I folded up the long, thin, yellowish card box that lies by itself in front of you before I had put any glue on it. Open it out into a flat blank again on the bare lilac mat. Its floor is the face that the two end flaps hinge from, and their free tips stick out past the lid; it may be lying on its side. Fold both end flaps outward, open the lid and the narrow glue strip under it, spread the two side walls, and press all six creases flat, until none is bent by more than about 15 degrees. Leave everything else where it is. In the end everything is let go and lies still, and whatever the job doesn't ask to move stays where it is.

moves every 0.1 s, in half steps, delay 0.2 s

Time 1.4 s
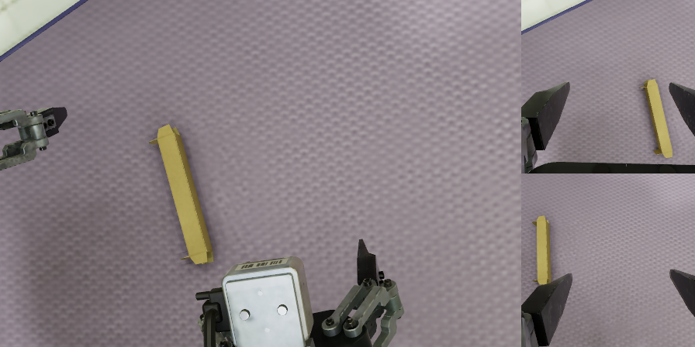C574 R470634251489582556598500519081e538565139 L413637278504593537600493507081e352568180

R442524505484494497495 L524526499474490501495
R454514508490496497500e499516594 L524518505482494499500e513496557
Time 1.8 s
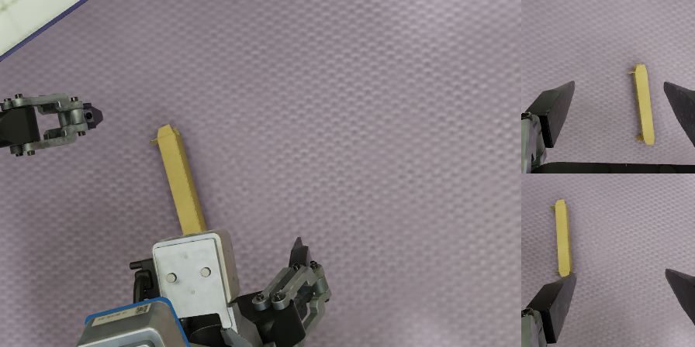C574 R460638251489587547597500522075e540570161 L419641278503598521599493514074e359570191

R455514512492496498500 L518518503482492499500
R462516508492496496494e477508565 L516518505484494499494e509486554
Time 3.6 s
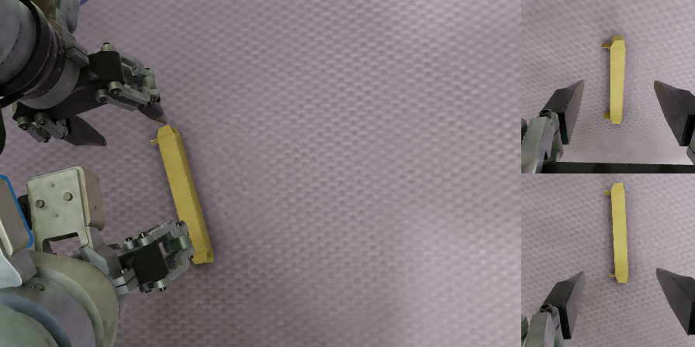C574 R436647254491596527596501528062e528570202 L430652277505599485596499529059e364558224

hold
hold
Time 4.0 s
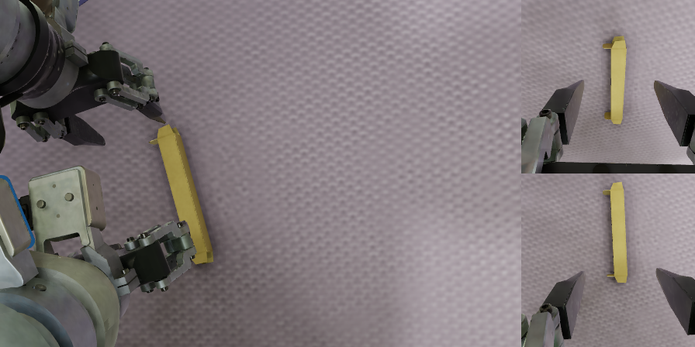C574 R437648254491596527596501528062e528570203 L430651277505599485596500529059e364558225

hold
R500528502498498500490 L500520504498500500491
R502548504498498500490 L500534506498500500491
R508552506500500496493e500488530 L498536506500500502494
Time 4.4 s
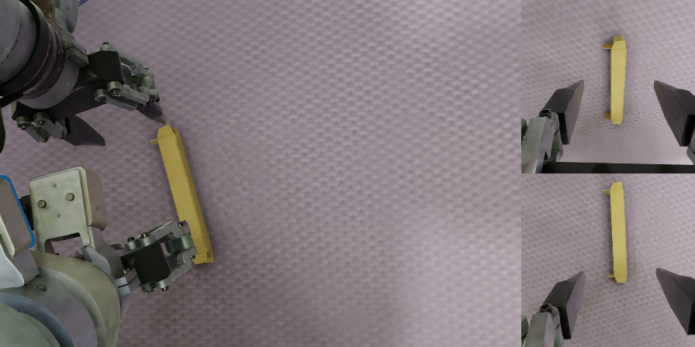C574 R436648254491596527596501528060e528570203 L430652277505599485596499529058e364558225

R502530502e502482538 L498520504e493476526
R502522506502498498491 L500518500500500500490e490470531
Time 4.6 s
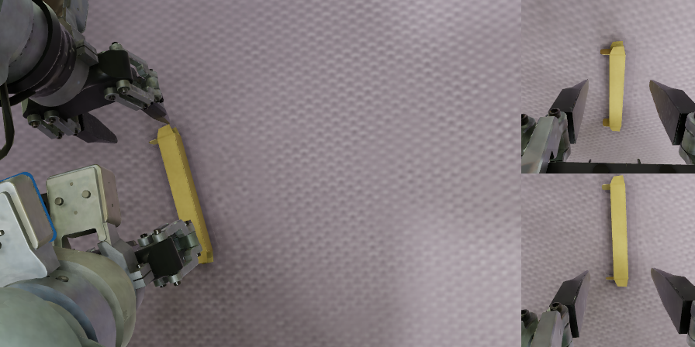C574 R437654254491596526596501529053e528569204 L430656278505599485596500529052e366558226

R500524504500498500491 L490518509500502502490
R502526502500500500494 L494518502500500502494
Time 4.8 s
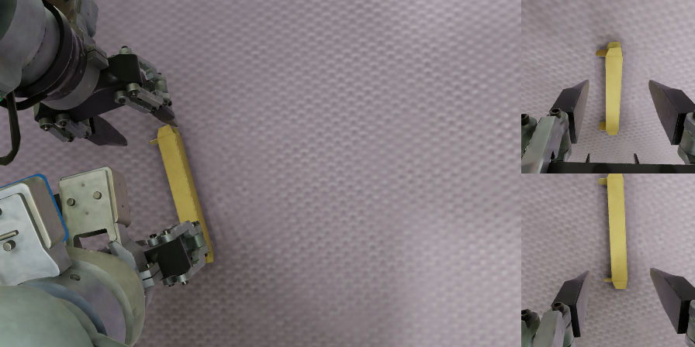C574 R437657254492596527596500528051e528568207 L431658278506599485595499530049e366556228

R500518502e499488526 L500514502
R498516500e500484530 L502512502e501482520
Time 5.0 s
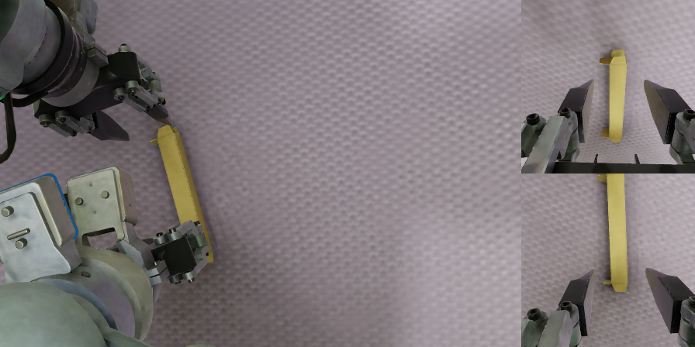C574 R438659255492596526596500529044e528568208 L430660279505599485596500530042e365555229

R502514504 L500512500e499478524
R502514502 L492510504
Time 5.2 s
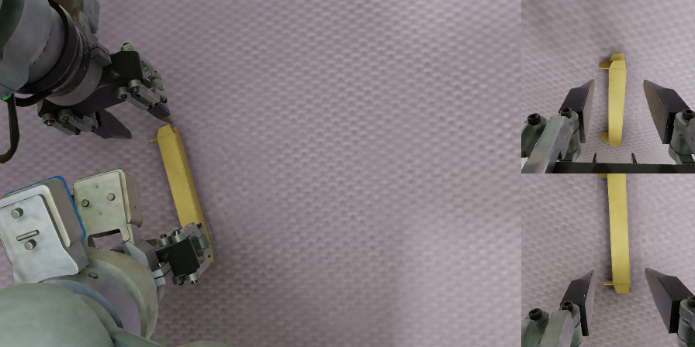C574 R437661254491596526596501528044e528567210 L430661279506599485595499530042e366554230

R498514500 L496510502
R498512500e497494514 L500510502
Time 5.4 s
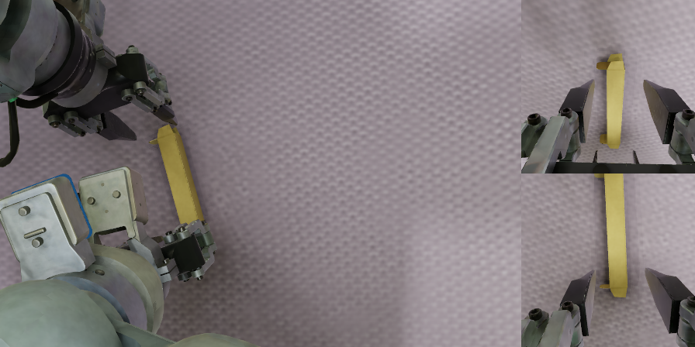C574 R438663255492596527596500529044e528566211 L430662279505599485595500530042e366552232

R498506498e497492514 L502506500
Le501492510
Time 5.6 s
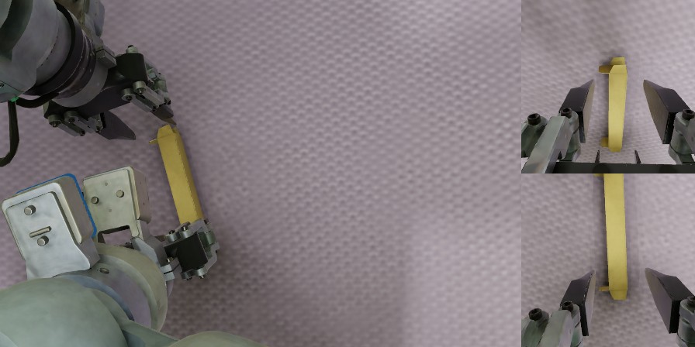C574 R438664255492596527596501528044e528566212 L430663280505599485595500530042e366552232

Le501490510
hold
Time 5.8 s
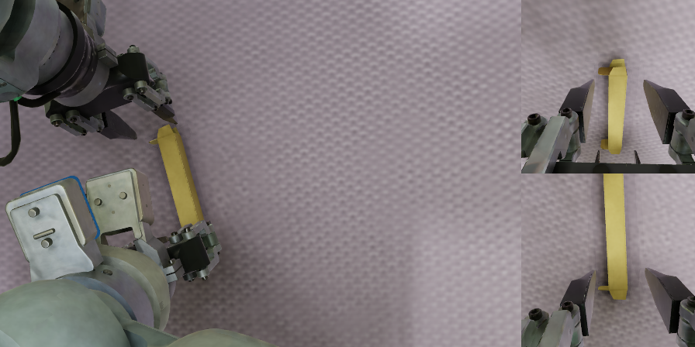C574 R438665255492596527596500529044e528565213 L430663279505599485595500530042e366552233

hold
hold
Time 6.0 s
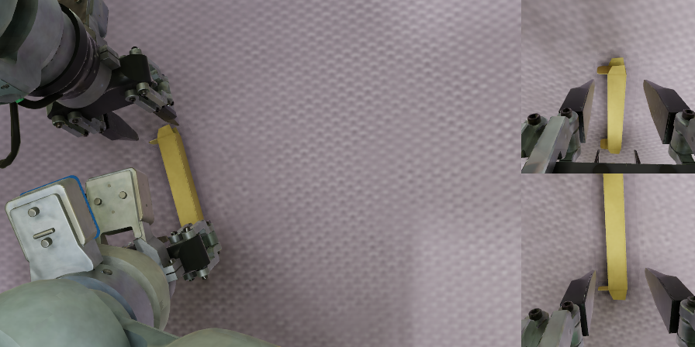C574 R438665255492596527596500529044e528565213 L430663279505599485595500530042e366551233

hold
hold
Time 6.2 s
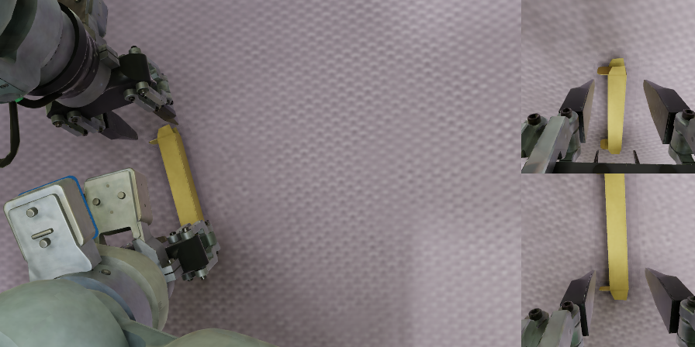C574 R438665255492596527596500529044e528565213 L430663280505599485595500530042e366551234

R500520500500500500490 L500500500
R500538500500500500490
R504536498500500498484 L502500498
R504524496500500498489 L506500496
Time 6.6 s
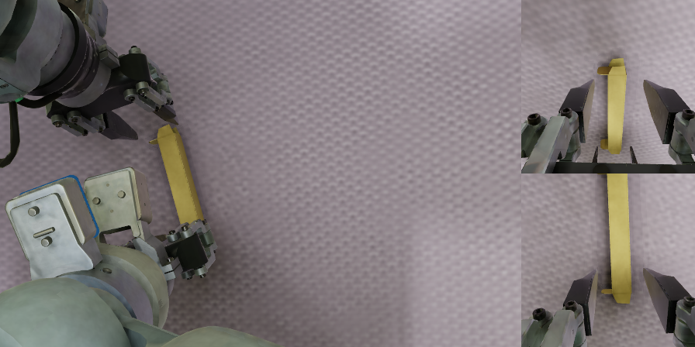C574 R437667255491596527596501529038e527565213 L430663280505599485595500530042e366551234

R500510498500500500486 L508500494e501488512
R500504498500500500491 L510500493e501486514
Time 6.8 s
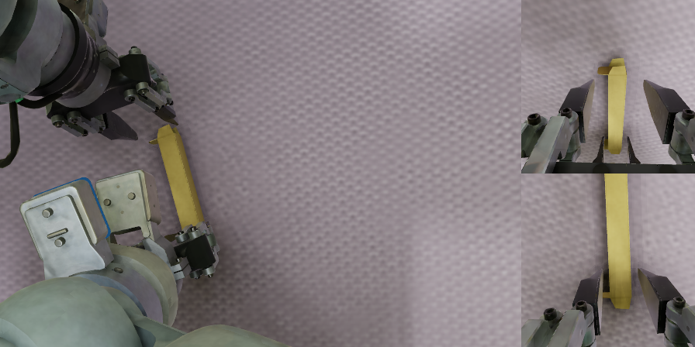C574 R438670255492596527596500529029e526566213 L430663279505599485595500530042e366551234

R502502498496500508494 L504498498
R502500498495500516500e534484506 L506498496
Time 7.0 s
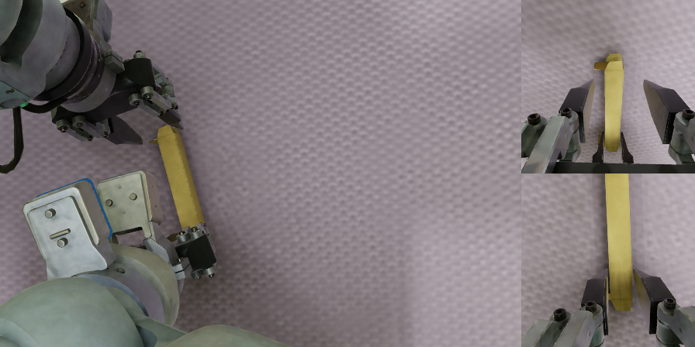C574 R438670255492596527596500529021e526566213 L431664278505599485595500530042e366550234

R510496501491500524500e558476501 L510500493
R512494503490498533500 L508500494
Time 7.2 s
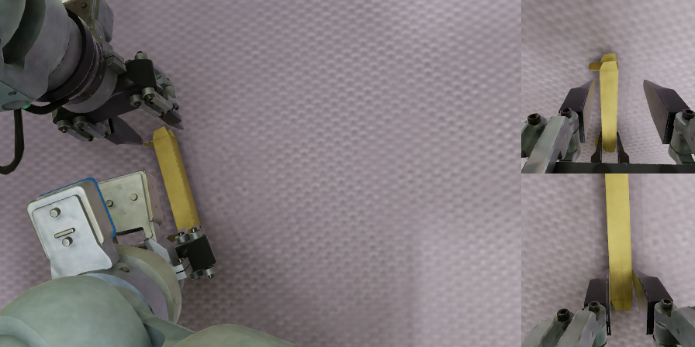C574 R437670255487596525596505529020e528565213 L431663278505599485595500530042e366549235

R514494507490502535500 L510502491
R514496507490502535500 L510502491
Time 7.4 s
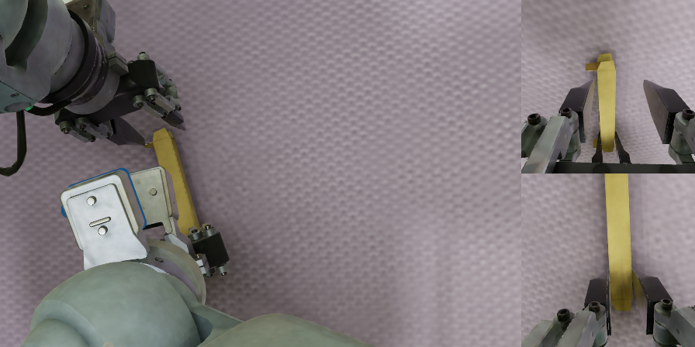C574 R437670254477595522594517529020e534563213 L432663278505599485595500530042e366549235

R508496506490500537500 L509502489498500500495e502494508
R518502507490502535500 L510500491498500500495e502492508
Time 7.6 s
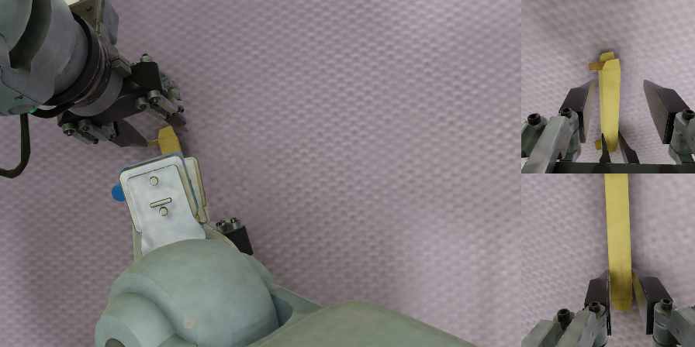C574 R437670254464591518591530528020e540560211 L433663278505599485595500530042e367549235

R519504509490502533500 L508500498
R518506507490502533500 L508500498
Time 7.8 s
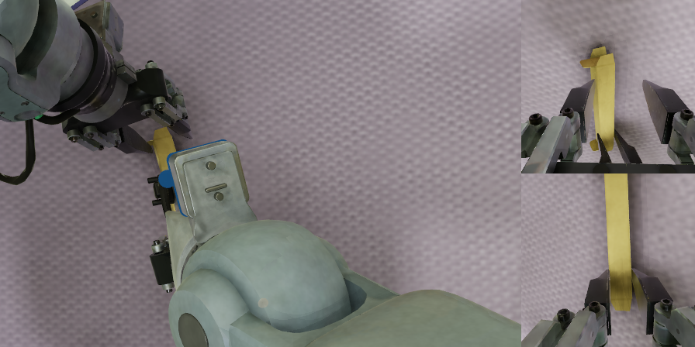C574 R437669254451586514585545527019e545558210 L434664276505599484595500530039e367549236

R518508505488502535500 L508500494
R522512503488502533500 L510500493
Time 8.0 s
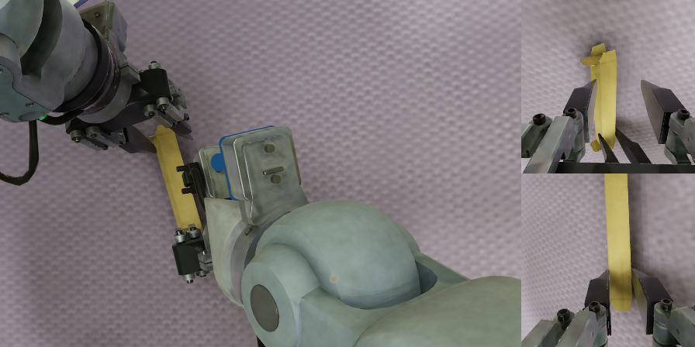C574 R437668255440579511579557525019e548557209 L434664276505599484595500530038e367549236

R524514505488502533500 L506504494
R518514503488500533500 L504508496
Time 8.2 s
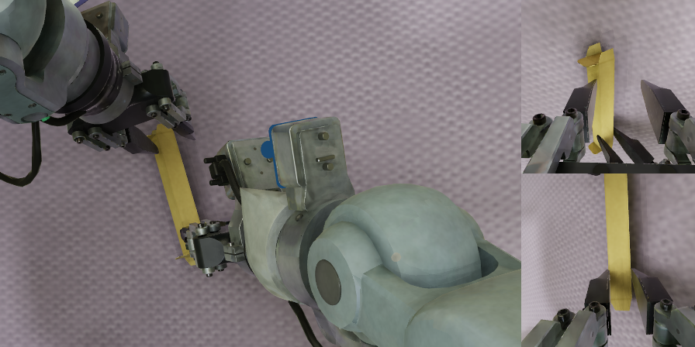C574 R438668255429570508570568522019e548557208 L435664276505599485595500530037e367549236

R518518501488500533500 L500512498
R518520501488502533500 L500514498
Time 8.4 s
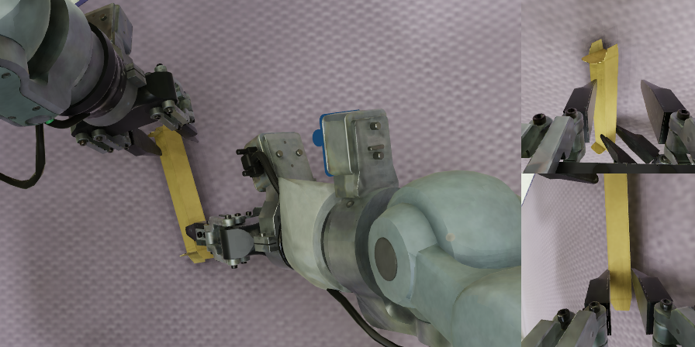C574 R439667256420560505559578519019e546558209 L435664275505599485595500530037e368549236

R520524499493502514500 L498516498
R518522499 L500516496
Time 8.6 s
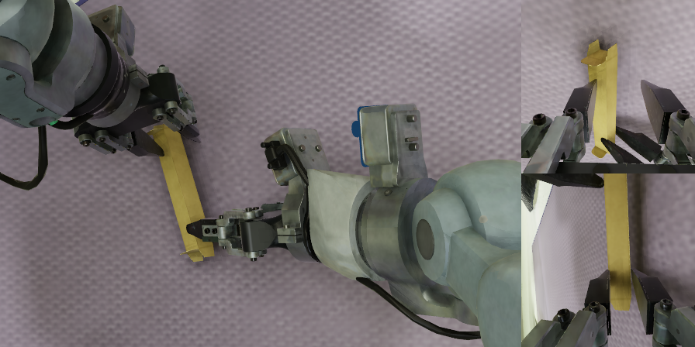C574 R439667256412548503547587516019e542560210 L436665275505599485595500530037e368550236

R506506498500500500511 L500510498
R504502498500500500512 L502506498
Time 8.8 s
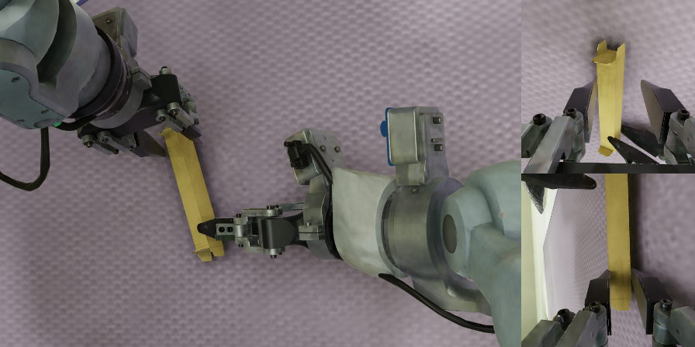C574 R441670256411545502545588513019e538562210 L436666275505599485595500530037e369550236

R506502498500500500510 L506502502
R510500499 L512502501
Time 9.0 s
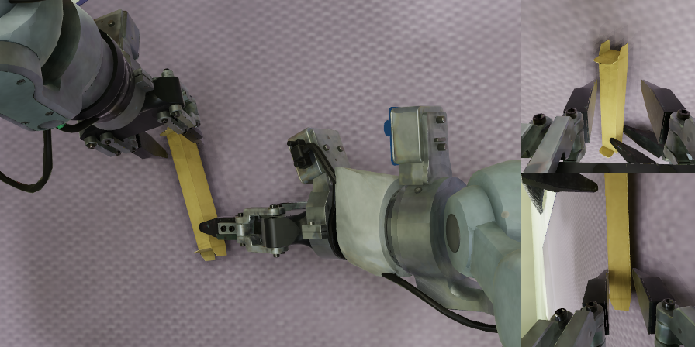C574 R441670256411545503545588514025e538562210 L436667275505599484595500530037e370550236

R514498501501500490505 L516502503
R518498503505500480500 L516500505e515494511
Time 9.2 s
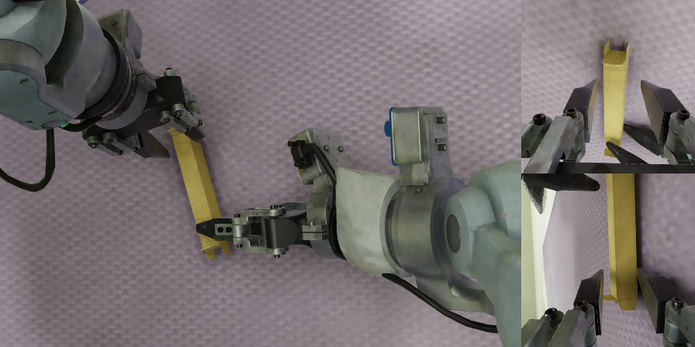C574 R441670256410544503544589514031e538562210 L436667275505599484595500530037e370550236

R514494503508500470505 L514498507e513492511
R510492501512500465500 L513498509
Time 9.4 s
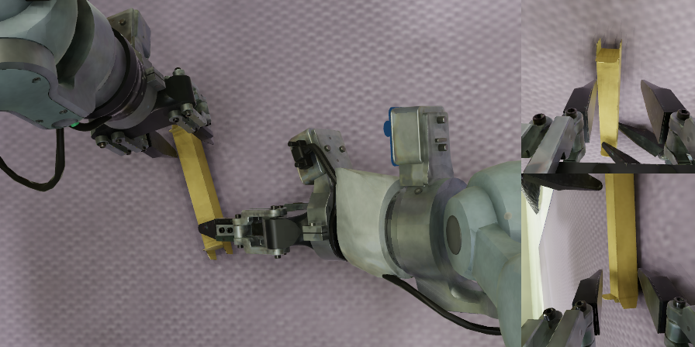C574 R442670256413549503549586514032e541561210 L438667275505599484595500530037e372550237

R502486498512498463500 L506494506
R494482496512498463500 L498490504
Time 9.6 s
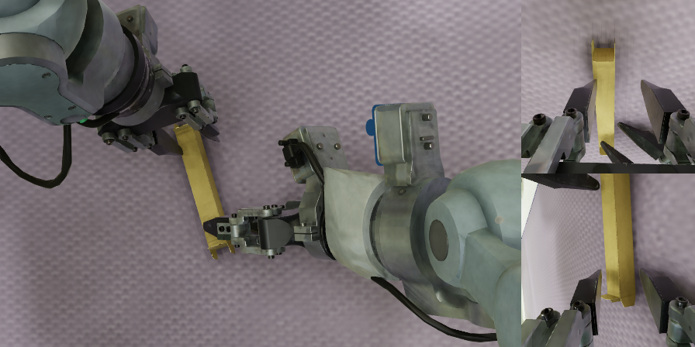C574 R444670257420559505559579517034e546558209 L440667276505599484595500530037e373550238

R486476497512498465500 L490486505
R480470497512498469500 L486486507
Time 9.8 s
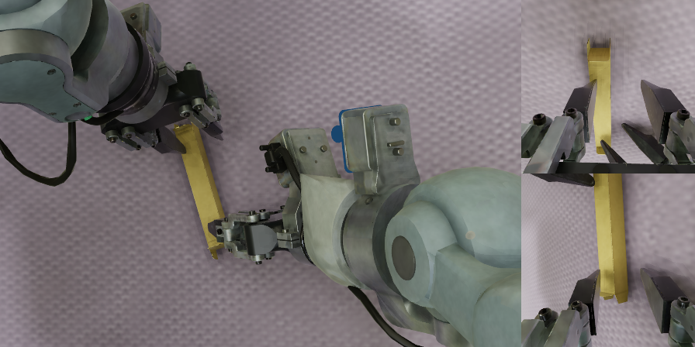C574 R445670257430571508571568520036e550556208 L440667276505599484595500530037e373550238

R482472497512498469500 L486488507
R484478495510500471500 L488492507
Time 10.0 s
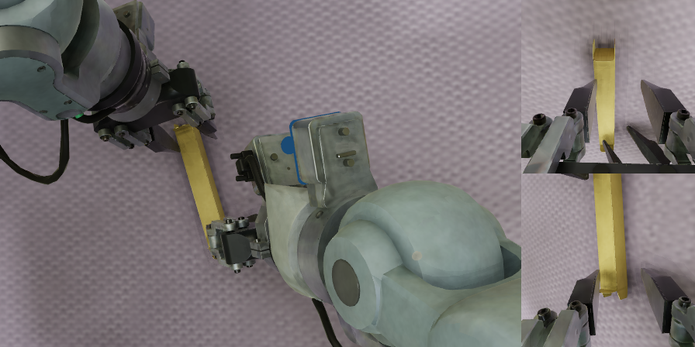C574 R445669256440580511579556523036e551555208 L439666277505599484595500530037e372549238

R480482493507500484500 L492494504
R485486491507498480500 L494496504
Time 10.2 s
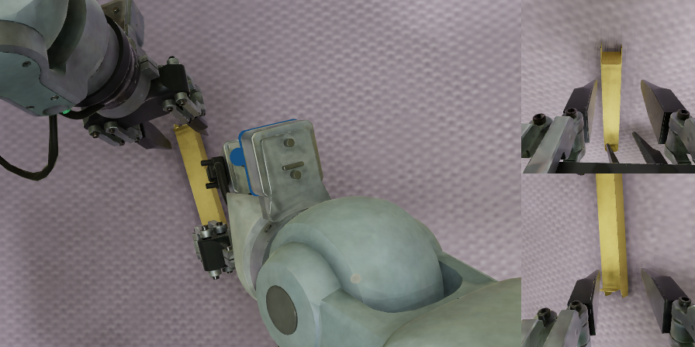C574 R445667256451586514586545525036e551555209 L437665277504599484595500530037e371549238

R498494492510500467500e465512522 L496498504
R485488487510498465500 L498498504
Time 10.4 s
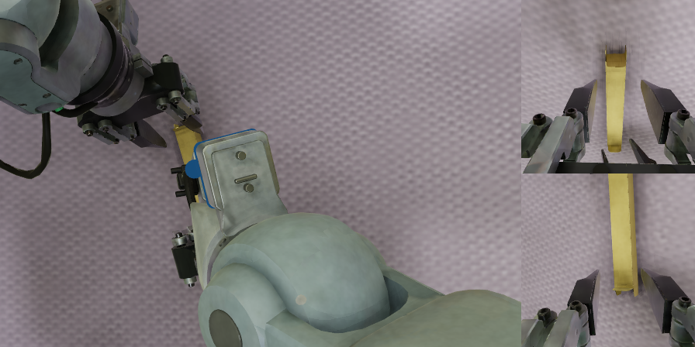C574 R444666256458589517589537526036e549556210 L436665277504599484595500530037e370548238

R487490489510498465500
R492494492510498469500
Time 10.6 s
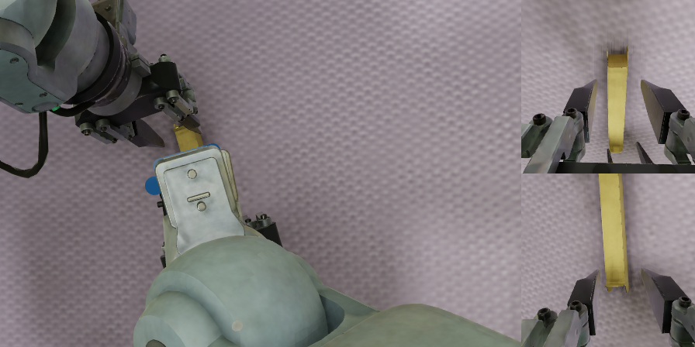C574 R445665255470593520593524527036e545557211 L436664278505599484595500530037e370548238

R492498494508498472500
R494502496505500484500
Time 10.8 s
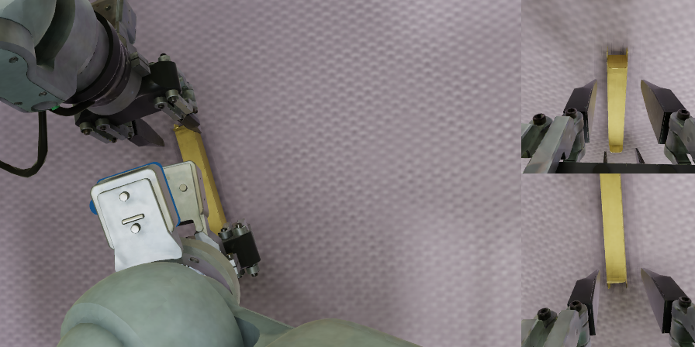C574 R444664254483595524595510528036e539560214 L436664278505599484595500530037e370548238

R494502496
R506504500
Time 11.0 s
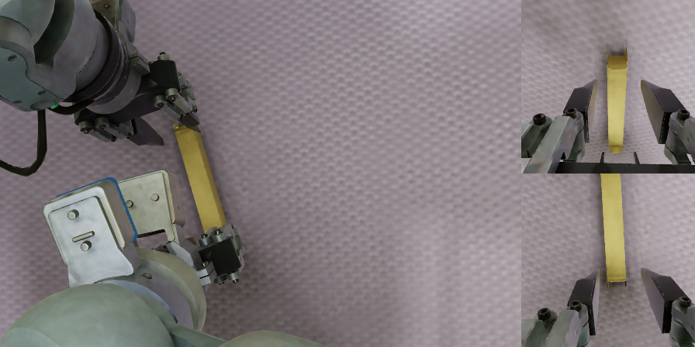C574 R443664254491596527596501529036e534562215 L436664278505599484595500530037e370548238

R504502500
hold
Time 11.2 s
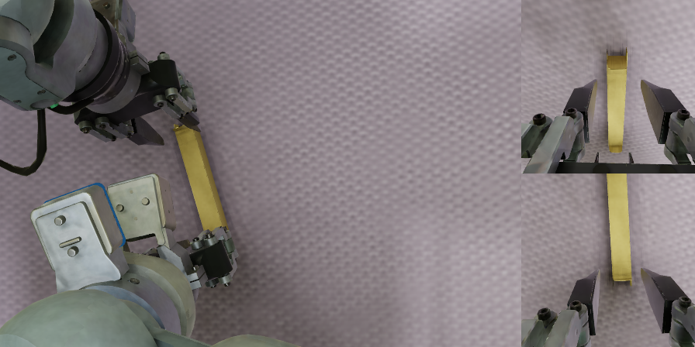C574 R443664254492596527596500529036e533562215 L436664278505599484595500530037e370548238

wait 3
R502508502500498500478 L498506500500498500476
R502514502500496500478 L498514500500496500476
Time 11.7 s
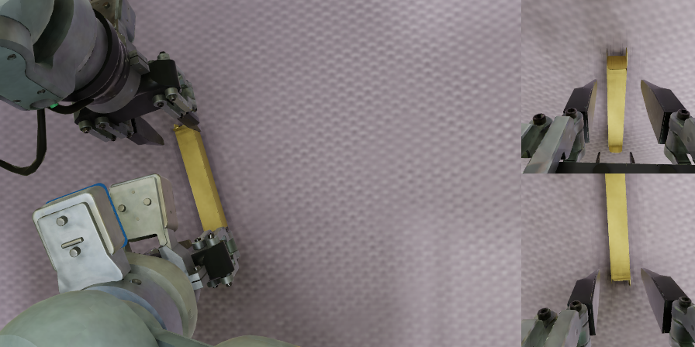C574 R443664254492596527596500529036e533562215 L436664278505599484595500530037e370548238

R502516500500496500470 L498518500500498500471
R500516498500498500481 L498518500500500500483
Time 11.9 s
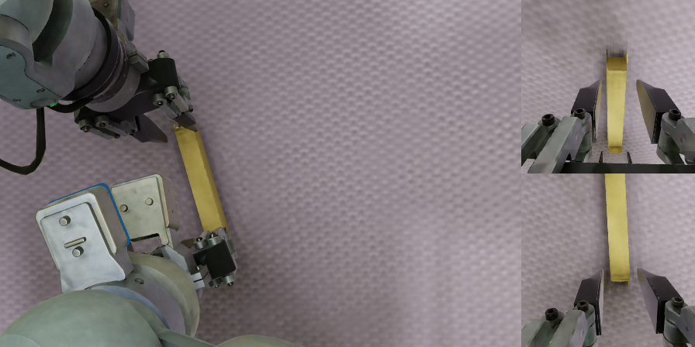C574 R443665254492596527596500529024e533562215 L435665278505599485595500531024e370548238

R501510490498500500493 L496512506500500500494
R501504482 L493508510
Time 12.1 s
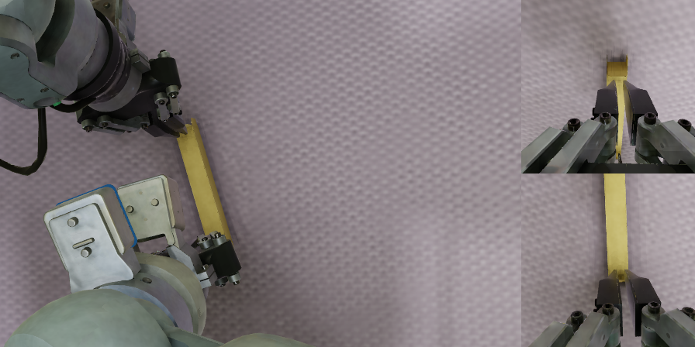C574 R444667254492596527595500530004e533562215 L435666279506599485595499531004e371549238

R501502480 L493506516
R503504480 L493506520
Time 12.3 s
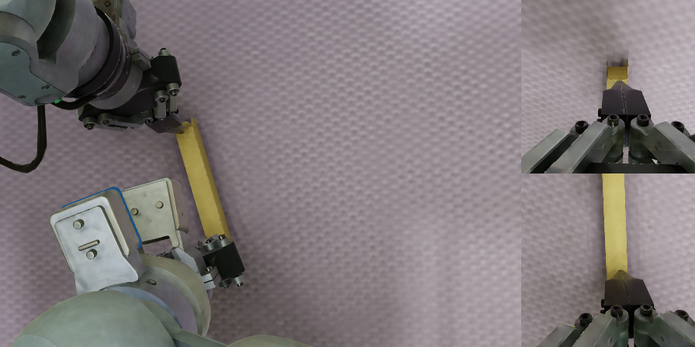C574 R444668253492596527595500530000e533562214 L435667280506599485595499532000e371549238

R503508482 L493510518
R503512482 L493514514
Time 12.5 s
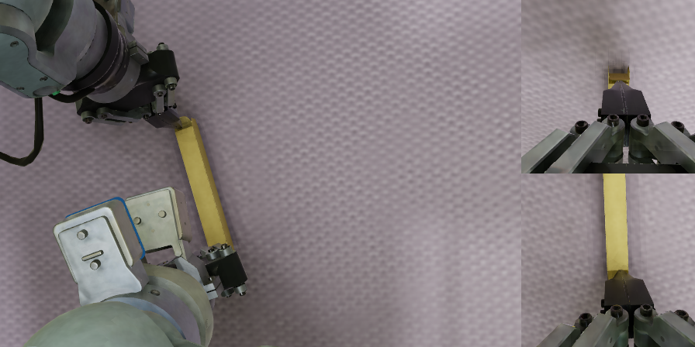C574 R445668251492596526595500530000e534563214 L434668281506599484595499531000e372549238

R501514484 L495516512
R501514488 L496514508
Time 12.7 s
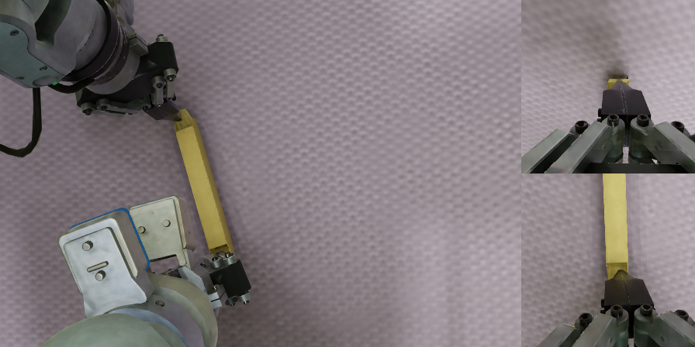C574 R445669249492596527595500530000e534563213 L434669283506599485595499532000e374549239

R502510494 L496512506
R500510498 L496512502
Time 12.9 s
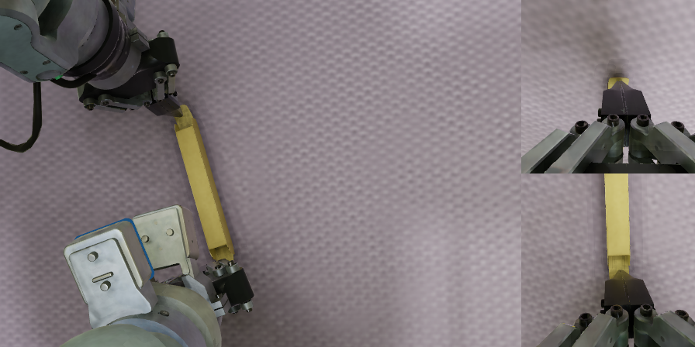C574 R445670248492596526595500530000e534563212 L434670284506599485595499532000e375549239

R498512498 L498514500
R496508502 L500510494e506494508
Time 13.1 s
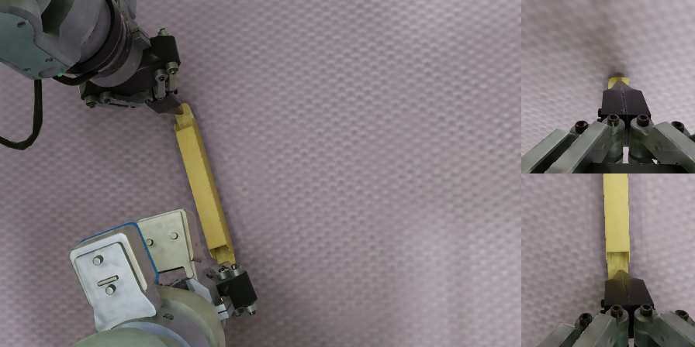C574 R446672248492596526595500530000e534563212 L433671285506599485595499532000e376549239

R492502506 L501506486e500494506
R492500506 L500502494
